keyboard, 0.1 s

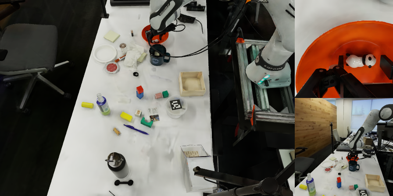R 62 1025 988, 0 100 1, -92 1 -40, 63. Camera 1056, 1 88 47, 100 -1 0

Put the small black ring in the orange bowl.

> a3 r18 s7
